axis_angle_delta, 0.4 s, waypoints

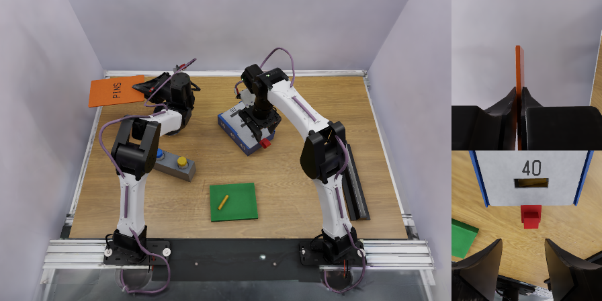R 374 -100 118, 8 7 -99, 60 -80 -1, 52. L 511 327 203, 53 85 -1, 0 0 -100, 4. Camera -172 17 979, 49 1 -87, 0 -100 -1

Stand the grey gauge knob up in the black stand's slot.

right position: 0.0 -1.0 -0.6; rotation: -0.86 0.43 0.28 1.5; gripper: 5.1
left position: -0.1 0.0 0.0; rotation: 0.45 0.50 0.74 0.4; gripper: 0.0
